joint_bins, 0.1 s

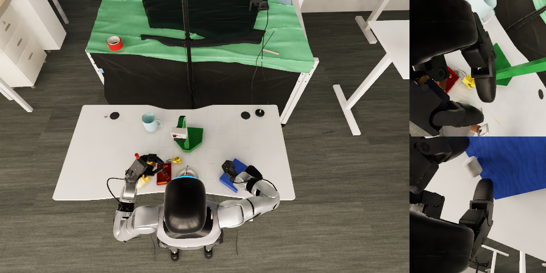R joints -27 -66 60 -10 69 59 -74, 238 -262 50, 6 8 -99, 76 -65 -1, 38, tips 2 58 132, 0 106 127, -44 44 62. L joints 5 37 6 -27 -17 34 -17, 254 125 200, 0 -91 -42, -100 0 0, 13, tips 18 -72 127, 17 -87 130, -33 -36 59. Camera -162 -46 1157, 50 -2 -86, -5 -100 0

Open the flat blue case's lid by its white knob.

128 128 128 128 128 128 128 101 128 128 128 128 128 128 128 128 128 128 128 128 128 128 128 128 50 128 128 128 128 128 128 128 128 128
